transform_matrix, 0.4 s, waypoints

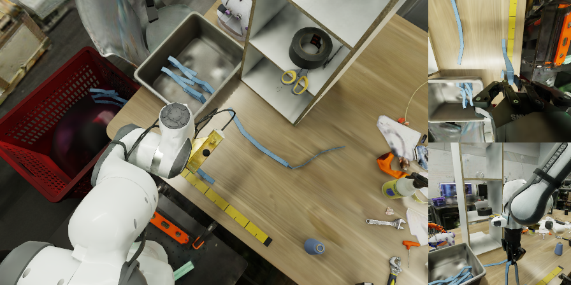R 355 137 243, -1 2 -100, -100 -1 1, 19. Camera 224 -94 1320, 19 15 -97, 64 -77 1
matrix: 0.009 -1.000 -0.007 0.355 -1.000 -0.009 0.017 0.137 -0.017 0.007 -1.000 0.243; gripper: 0.019

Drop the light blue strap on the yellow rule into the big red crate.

matrix: -0.008 -1.000 -0.002 0.343 -1.000 0.008 0.002 0.293 -0.002 0.002 -1.000 0.317; gripper: 0.000
